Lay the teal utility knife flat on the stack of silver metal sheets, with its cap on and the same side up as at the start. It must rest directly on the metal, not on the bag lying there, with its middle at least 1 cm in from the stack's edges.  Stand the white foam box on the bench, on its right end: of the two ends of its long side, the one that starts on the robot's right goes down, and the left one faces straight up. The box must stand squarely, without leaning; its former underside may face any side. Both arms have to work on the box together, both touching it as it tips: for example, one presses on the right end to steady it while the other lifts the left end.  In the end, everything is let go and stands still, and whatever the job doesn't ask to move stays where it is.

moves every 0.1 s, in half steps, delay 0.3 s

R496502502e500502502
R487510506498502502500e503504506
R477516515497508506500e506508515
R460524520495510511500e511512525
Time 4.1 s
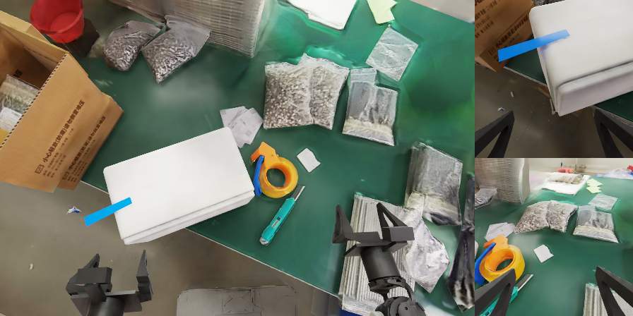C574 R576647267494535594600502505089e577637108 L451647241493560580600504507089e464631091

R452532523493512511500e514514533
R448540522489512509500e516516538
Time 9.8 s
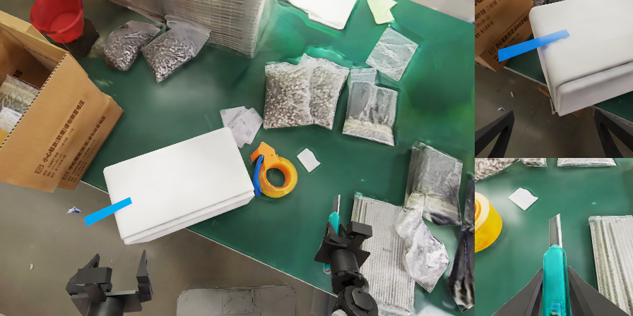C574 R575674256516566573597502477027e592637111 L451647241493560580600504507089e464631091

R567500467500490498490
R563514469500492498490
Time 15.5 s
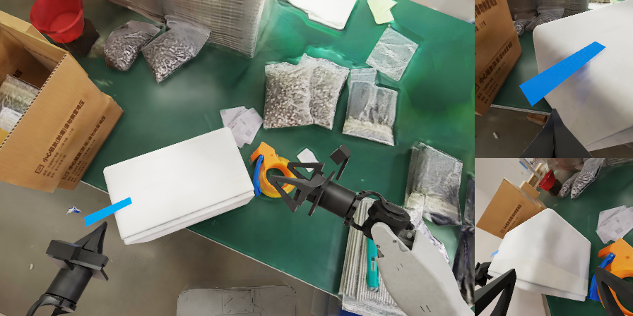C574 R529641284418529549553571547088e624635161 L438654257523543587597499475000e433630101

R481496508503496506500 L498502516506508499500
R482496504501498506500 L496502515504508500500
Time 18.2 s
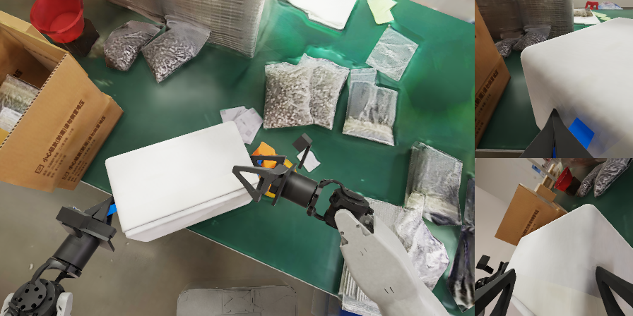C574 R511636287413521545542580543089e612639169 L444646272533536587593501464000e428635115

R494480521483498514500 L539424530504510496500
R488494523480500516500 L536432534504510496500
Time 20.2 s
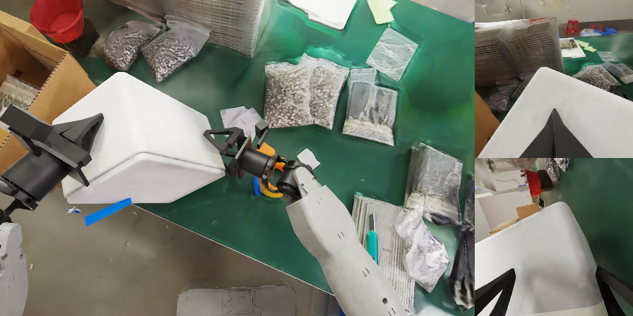C574 R491657304413523544514596476090e588643183 L452605298547528584587503450000e414634153

R498520500508496499500 L501492494
R504516502513494487500 L489464491
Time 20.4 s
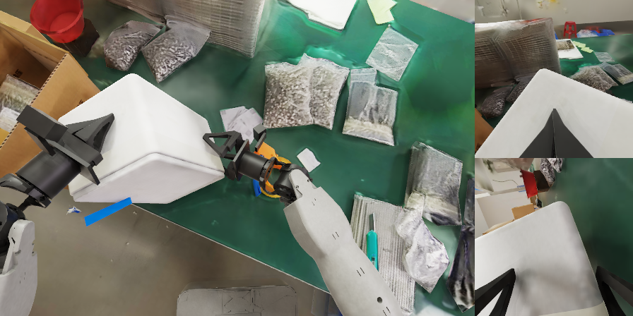C574 R491662304414523545513596476090e587643183 L455607298549527583586502448000e414633154

R510504501519490476500 L484460484498500500514
R512496501523488469500 L487466477500500500506e470484487
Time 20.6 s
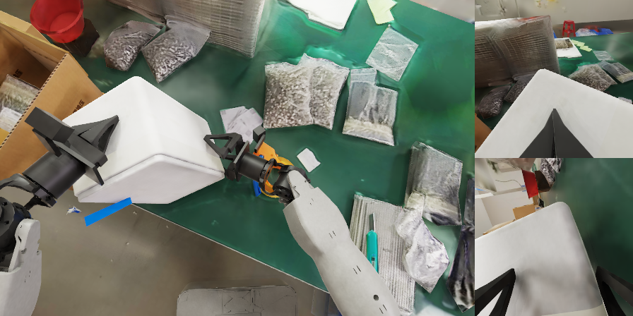C574 R491664304413520545511597478090e587643183 L456609298550528582585502447000e413633154

R522496502523488467500 L493476471500502500508e468482479
R529490507523488469500 L487482469
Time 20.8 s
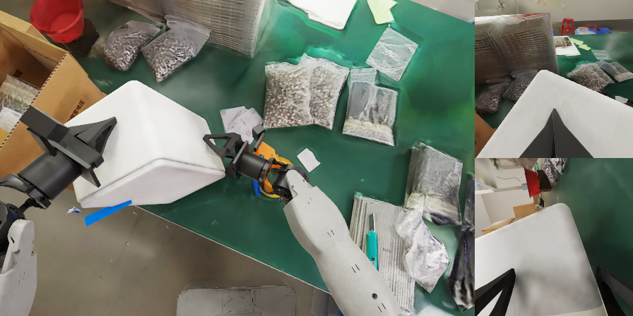C574 R491663305413521545515598484090e588642185 L454607297550529581585500448001e413633154

R533486510523488469500 L484488468498498502519
R538486512525486469500 L490488465498500502517
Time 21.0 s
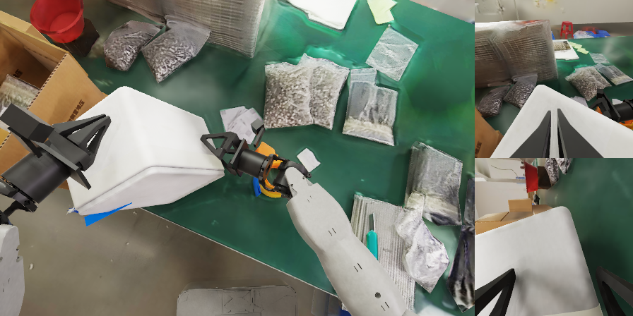C574 R491662305414526543526596494090e591641187 L454602295552528581584499446006e410632153

R536478514523486471500 L494492462498500500530e476482462
R538478516521486474500 L492494461498500500522e472480461
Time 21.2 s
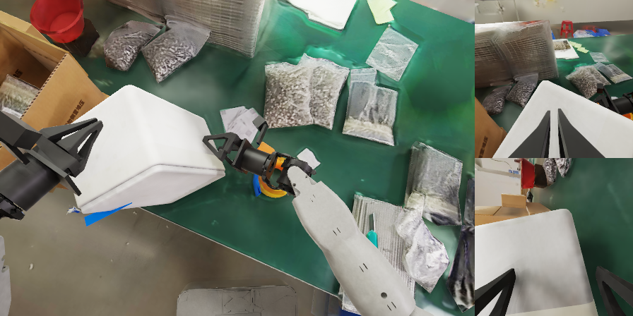C574 R494662305415533542537593502090e595639189 L451600292551528581585501447012e408630151

R534482512512492485500e545474527 L488494461498500502534
R529488509504498496500e536480518 L488494463500500502524
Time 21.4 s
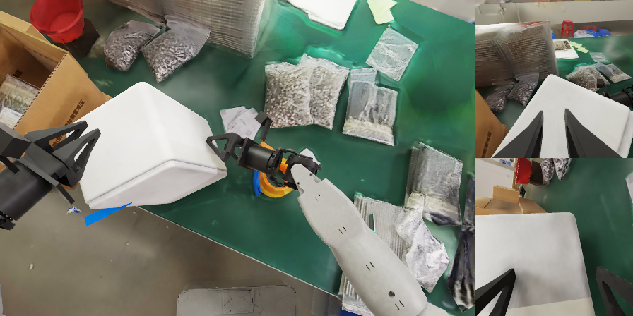C574 R497661306417539541547588511090e600637192 L451598289551528581585500447029e407629148

R525490507 L492496463500500500534
R523494508 L494498460498500500523e479478456
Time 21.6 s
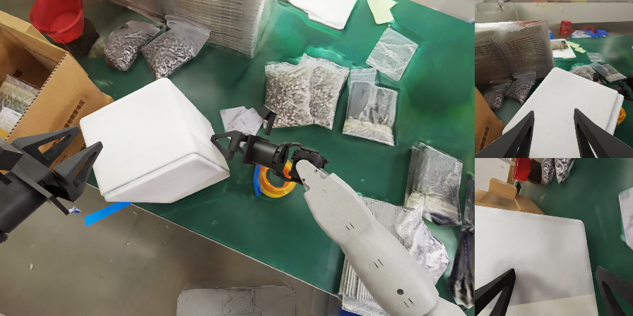C574 R501659308419543540553582519090e604635195 L450597285551529581585499447050e404627144

R525494505 L499500474498500500512e475476471
R529492507 L501506490
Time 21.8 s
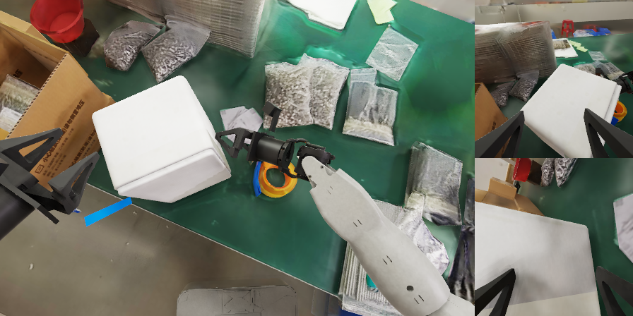C574 R503658309420544540554581520090e607633197 L448596282550529581585501447072e403626141

R547484503e545480505
R563474503e559472502
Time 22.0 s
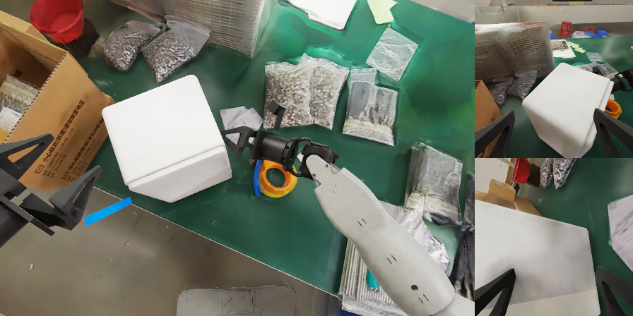C574 R505658310420544541554581520090e609632197 L448595278551529581585499447088e402625137

R564458501 Le481484496
R552456496 Le477480496
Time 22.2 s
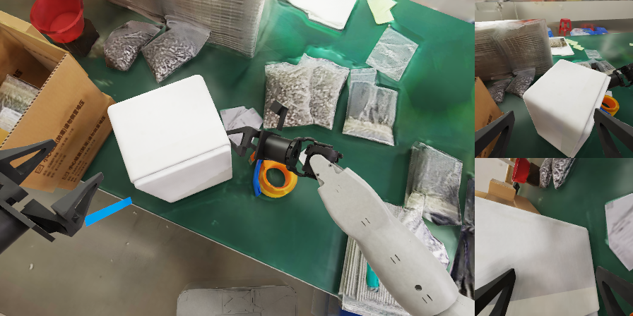C574 R508658310419544540554582520090e611631197 L448596277552530580584500446088e400623136

R531460489
R525474487
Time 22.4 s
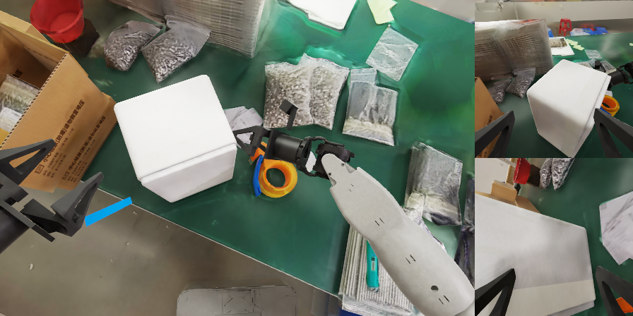C574 R514654310419543540554582520090e616629197 L448596277551529581585500447088e399623136

R511490487e530480503
R507492489e529480507 Le485486496
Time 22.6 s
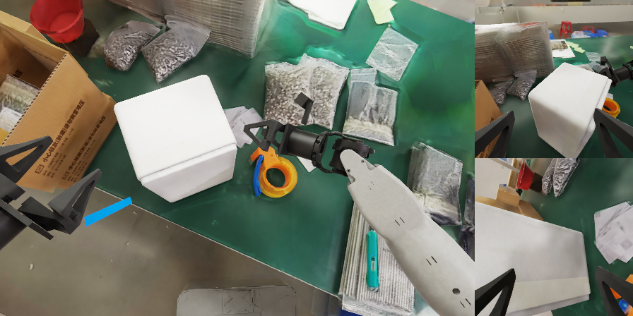C574 R520648311420543541554582521090e621627196 L448594278551529581585500447088e397621136

R509486493 Le481482496
R515472504 L502502498
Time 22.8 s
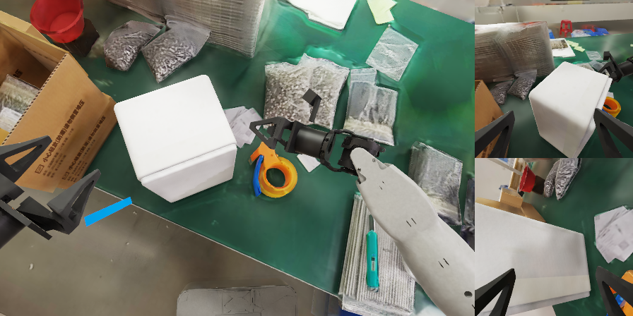C574 R521646310419542541553582520090e623626196 L448595278551529581584501447088e396621136

R508478503
R504486498
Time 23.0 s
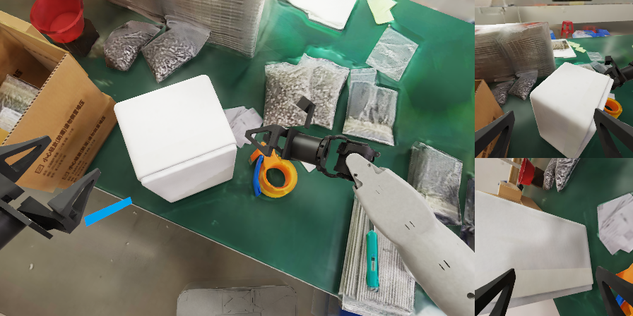C574 R520647307419544538553582520090e625624196 L448595278551529581585500447088e396620136

R506486495e521482508 Le486486498
R506484495e523480510 Le484484498
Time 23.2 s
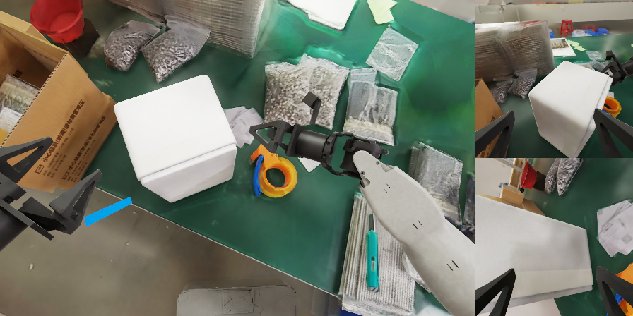C574 R521643308419543540553582520090e626624196 L448595278551529581585500447088e395619136

R510486501
R506490503
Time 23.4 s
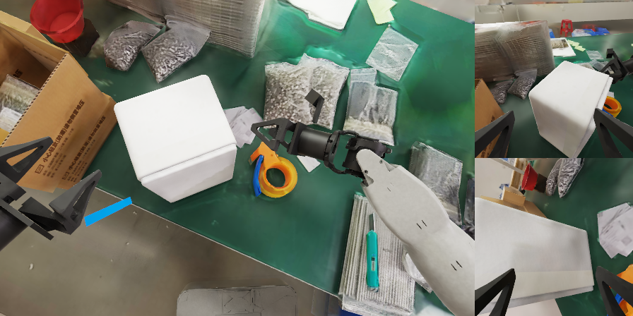C574 R522642308419543540553582520090e627623197 L448595278551529581585500447088e394618136

R502496502
hold
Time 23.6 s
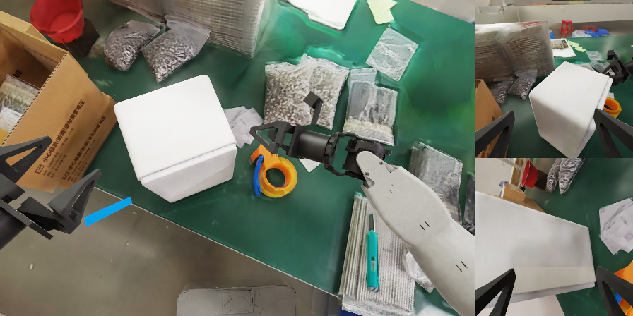C574 R521642307419543539553582520090e629621197 L448595278551529581585500447088e393617136

hold
hold
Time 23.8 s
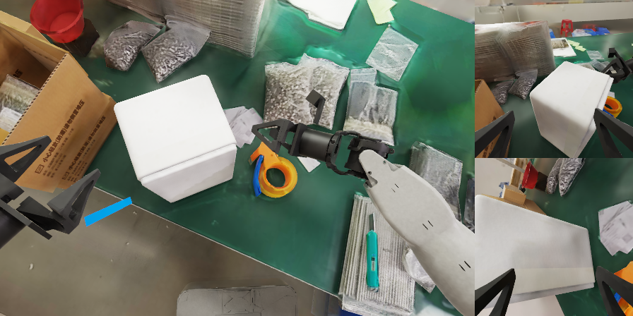C574 R522641307419543539554582520090e629621197 L448595278550529581585501447088e392616136

hold
hold
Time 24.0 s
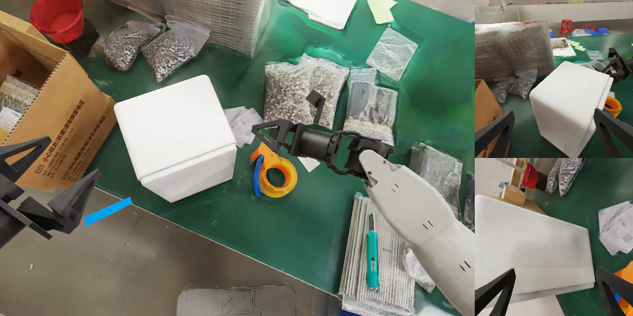C574 R522641307419543539554582520090e629621197 L448595278550529581585501447088e392616136

hold
hold
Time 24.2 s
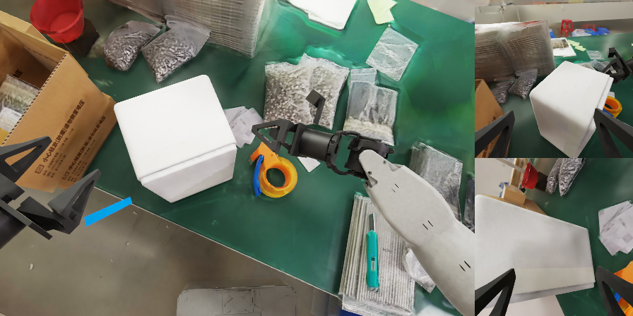C574 R522641307419543539554582520090e629621197 L448595278550529581585501447088e392616136

hold
hold
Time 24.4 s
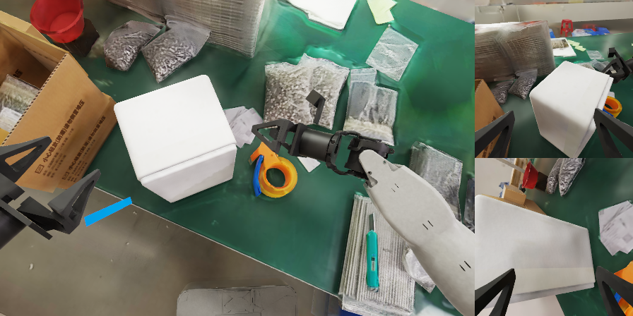C574 R522641307419543539554582520090e630621197 L448595278550529581585501447088e392616136

hold
hold
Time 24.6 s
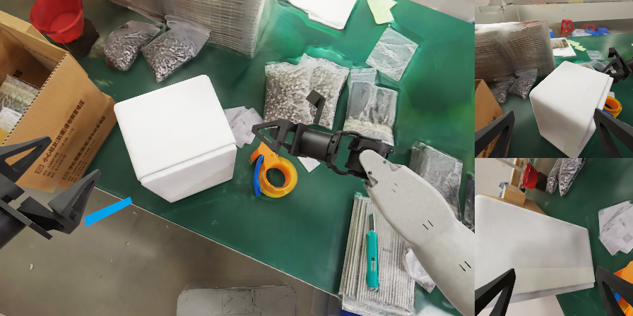C574 R522641307419543539554582520090e630621197 L448595278550529581585501447088e392616136

hold
hold
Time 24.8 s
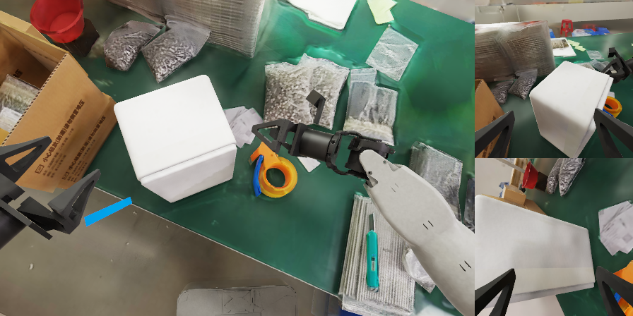C574 R522641307419543539554582520090e630621197 L448595278551529581585501447088e392616136

done
